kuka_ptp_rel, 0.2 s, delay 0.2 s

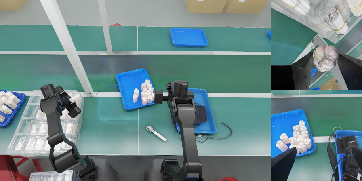R joints 0 69 75 -45 1 0, 349 -214 278, 76 -1 -65, -1 -100 0, 86. L joints 29 87 72 -43 20 -106, 362 345 170, 61 -5 -79, 63 64 44, 31. Camera -83 -22 950, 56 -1 -83, 0 -100 1

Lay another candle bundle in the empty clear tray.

R: GRIP(86.0)
L: PTP_REL {A1 6.58, A2 1.38, A3 -1.73, A4 2.52, A5 0.47, A6 -11.66}
L: GRIP(0.0)
